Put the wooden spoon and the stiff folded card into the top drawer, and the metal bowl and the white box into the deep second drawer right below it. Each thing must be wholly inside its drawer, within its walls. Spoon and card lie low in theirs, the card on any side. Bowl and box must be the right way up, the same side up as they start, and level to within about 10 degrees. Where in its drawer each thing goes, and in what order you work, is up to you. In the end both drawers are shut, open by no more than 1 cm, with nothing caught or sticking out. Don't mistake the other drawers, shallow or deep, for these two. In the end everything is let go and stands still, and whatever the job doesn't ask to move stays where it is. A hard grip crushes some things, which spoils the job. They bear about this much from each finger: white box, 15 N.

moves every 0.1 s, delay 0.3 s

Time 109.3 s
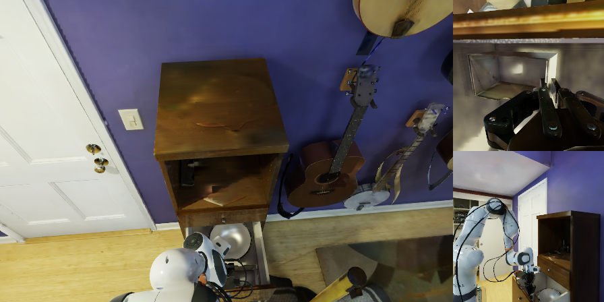C552 R500801325528596496404527491011e473643267

R502512502
R502510502
R502507502
R502504502
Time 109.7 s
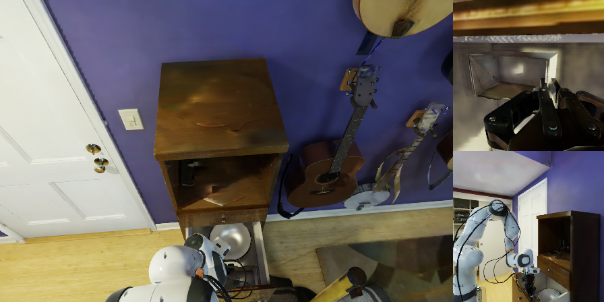C552 R500804326528596496404527491011e471645270

R501502502
R501501502
hold
hold
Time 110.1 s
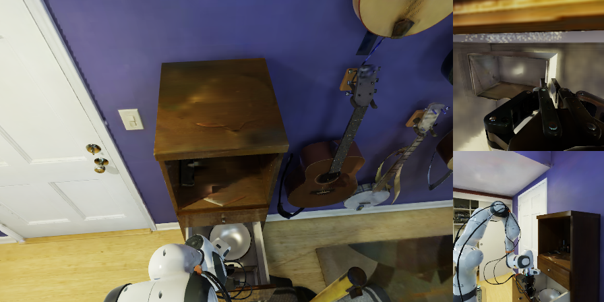C552 R500806326528596496404527491011e470646271

hold
hold
hold
R501500499500500500520
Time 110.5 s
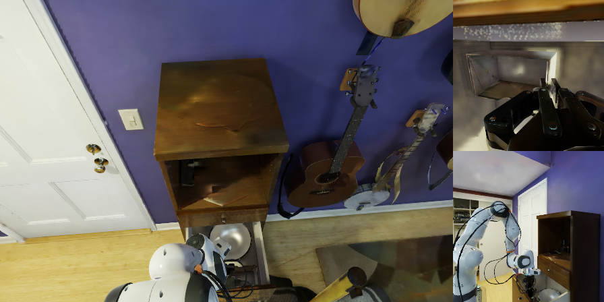C552 R500806326527596496404526490011e471647272

R501500499500500500520
R500500500500500500517
R499499500501500500507
hold
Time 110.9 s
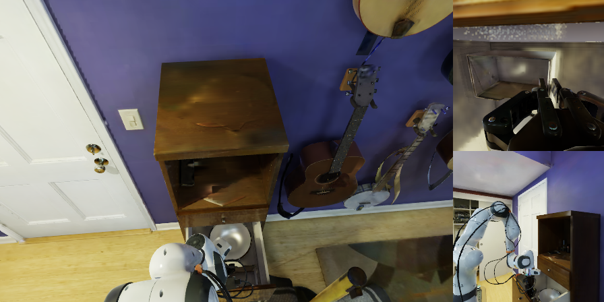C552 R501806326527596495404527490018e471647272

hold
hold
hold
hold
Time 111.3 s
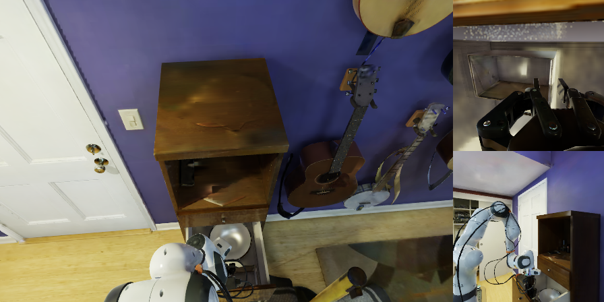C552 R501806326527596496404526490031e471647272

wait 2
R500476499
R500452500
R503431499500500506500
R505418496501501512500
R510414490502501520500
R515414485502500525500
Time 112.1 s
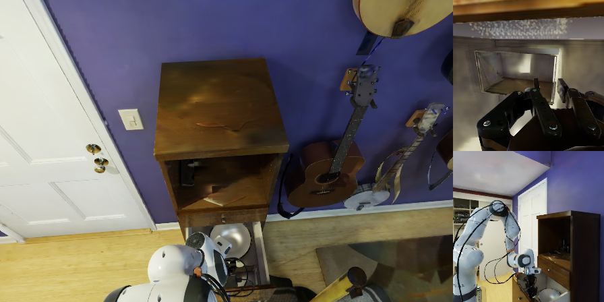C552 R502802328528596497405528490031e472644268

R516428476503500528469
R514442470504500531469
R511461463505500531472
R509474460505499531482
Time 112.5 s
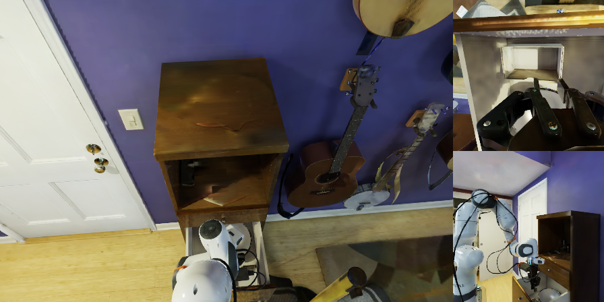C552 R507780329515599498401514492029e488634248

R508483458505499531492
R508488459505500530500
R509489460506500530500e531514451
R510489462506500530500
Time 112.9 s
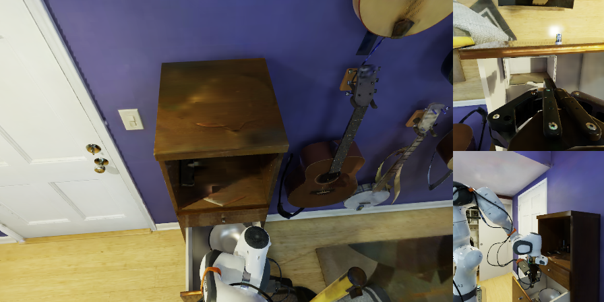C552 R514770319487599501401487494000e504633227

R510500466506500528500
R510511471506501526500
R507511483505500519500
R503519499503499511500
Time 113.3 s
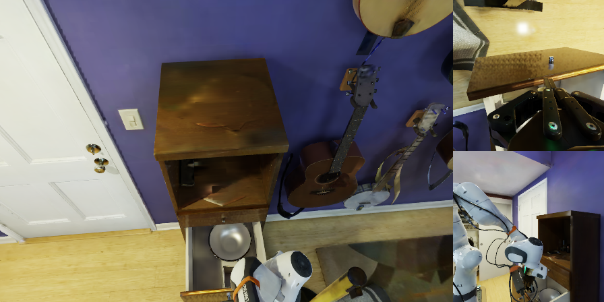C552 R519770304456590505410456495000e514636216

R501526511501498505500
R501528516
R503520525
R504508533501499499500
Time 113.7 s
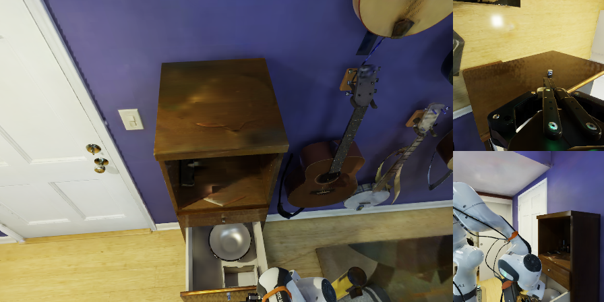C552 R520776299443581510418443495000e520639216

R504500544504501498500
R503496553507504498500
R502495557508506498500
R501494562509507499500
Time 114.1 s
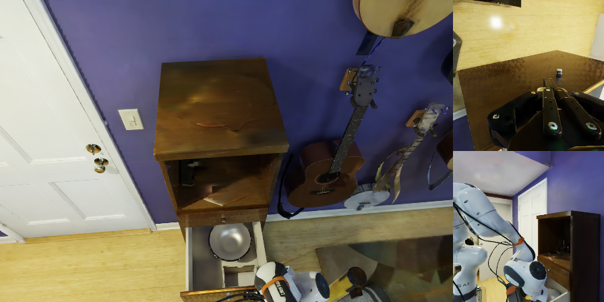C552 R519783304443582507418443493000e527642225

R500494564510507499500
R501493562509507499500
R501493563510507499500
R501493564510507500500
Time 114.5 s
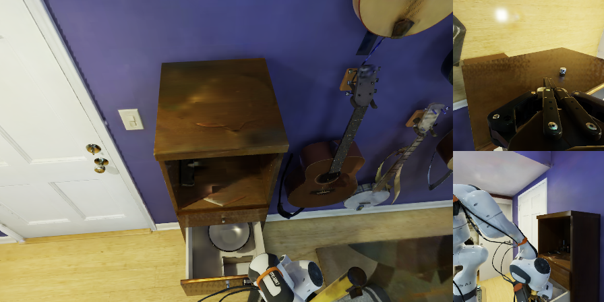C552 R518784316447584512415448491000e530643229

R501493561509507500500
R500493563509507500500
R500494564509507500500
R500494562509507499500
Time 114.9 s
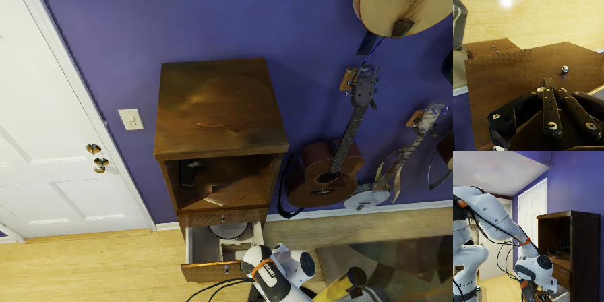C552 R517784330451584521413452490000e534647234

R500494564509507499500
R501493562509506499500
R501494557509505500500
R502494549507505500500
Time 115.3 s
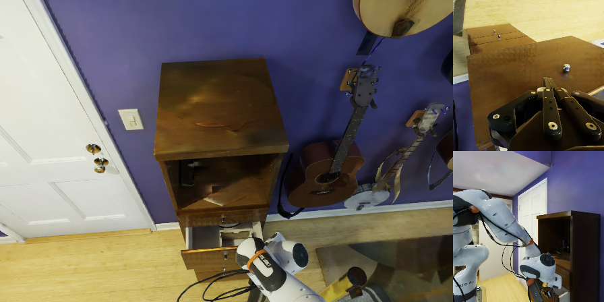C552 R516784345455584530411455491000e537651241

R503494542506504501500
R503495537505503501500e511516514
R504495534504503501500
R504495531504503501500
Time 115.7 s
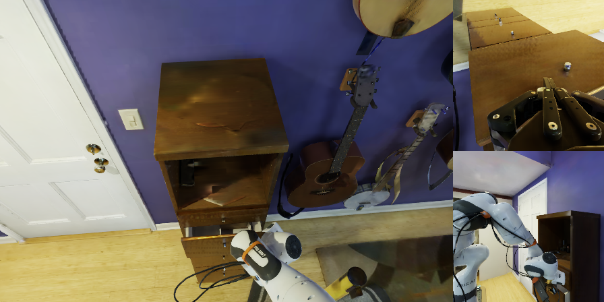C552 R515783355457583536410458491000e539653247

R504495528503502500500
R504495526503502500500
R504495526
R504495526
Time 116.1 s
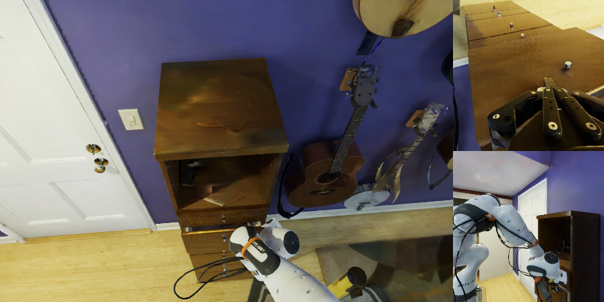C552 R515783360458582538410457492000e540655250

R504495526
R505495523
R505495520
R505495517
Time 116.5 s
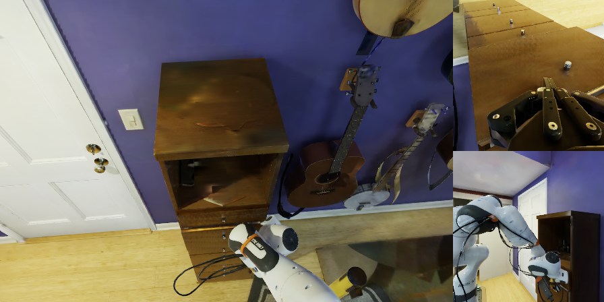C552 R514783363458582538410458492000e539656252

R505496516
R505496515
R505496514
R504497511
